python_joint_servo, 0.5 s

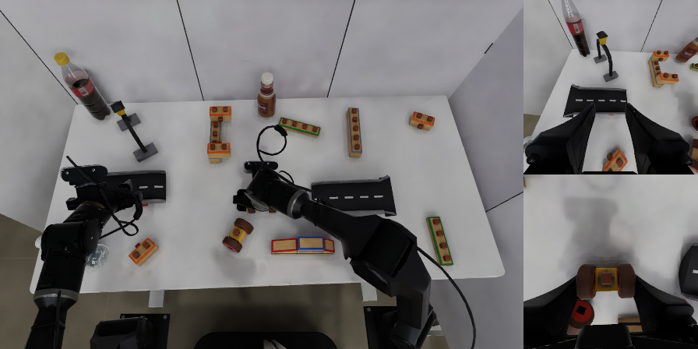R joints 50 117 -89 -13 59 56, 307 5 30, 20 1 -98, -2 -100 -1, 76. L joints 5 56 -44 2 34 -3, 299 332 183, 73 6 -69, 8 -100 0, 47. Camera 2 13 852, 43 -1 -90, -2 -100 0
right.servo_j([0.874, 2.043, -1.555, -0.219, 1.034, 0.981])
right.gripper.move(0.076)
left.servo_j([0.087, 0.984, -0.776, 0.032, 0.589, -0.060])
left.gripper.move(0.047)

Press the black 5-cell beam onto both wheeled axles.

right.servo_j([0.914, 1.910, -1.371, -0.525, 0.925, 1.184])
right.gripper.move(0.065)
